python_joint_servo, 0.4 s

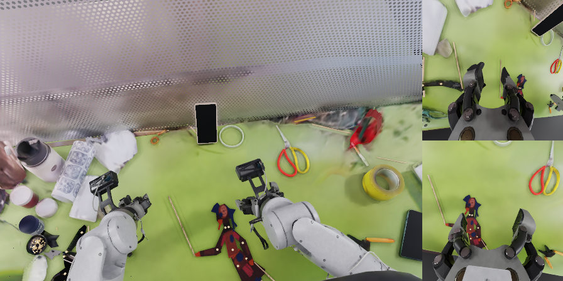R joints -59 -64 45 -112 -71 39 81, 430 -89 129, 52 11 -84, 21 -98 0, 104. L joints 76 -64 -77 -112 51 40 -67, 460 232 139, 56 -12 -82, 26 -91 32, 34. Camera 193 71 1009, 44 -6 -90, -15 -99 0
right.servo_j([-1.033, -1.124, 0.783, -1.956, -1.232, 0.673, 1.411])
right.gripper.move(0.104)
left.servo_j([1.332, -1.118, -1.339, -1.953, 0.886, 0.703, -1.167])
left.gripper.move(0.034)

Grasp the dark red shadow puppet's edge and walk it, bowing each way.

right.servo_j([-1.082, -1.053, 0.828, -2.029, -1.201, 0.659, 1.364])
right.gripper.move(0.105)
left.servo_j([1.398, -1.125, -1.395, -2.014, 0.918, 0.682, -1.152])
